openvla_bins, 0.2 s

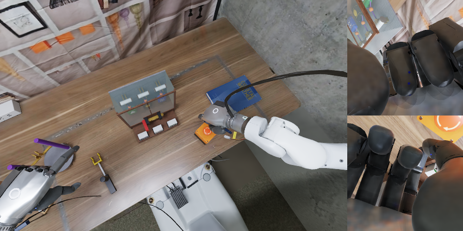R 142 37 664, 8 27 96, 49 83 -27, 0, tips -37 -155 231, -40 -161 231, -11 -127 172, 11 -127 167, 23 -134 139. L -300 156 472, 0 -12 99, 1 -99 -12, 94, tips -87 112 216, -90 228 214, -32 148 128, -13 151 125, 2 166 111. Camera 776, 0 -33 -94

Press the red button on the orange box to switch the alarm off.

134 139 138 135 137 121 0 128 128 128 128 128 128 128 128 128 128 128 128 128 128 128 127 132 120 123 102 143 255 128 128 128 128 128 128 128 128 128 128 128 128 128 128 128
